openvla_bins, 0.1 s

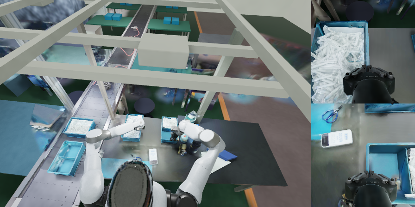R 141 365 1317, -34 60 73, 9 -75 65, 4. L -153 263 1403, -2 31 95, 100 9 -1, 4. Camera 1298, 3 -65 -76

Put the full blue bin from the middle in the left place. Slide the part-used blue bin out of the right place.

128 128 128 128 128 128 0 128 127 127 128 128 128 0
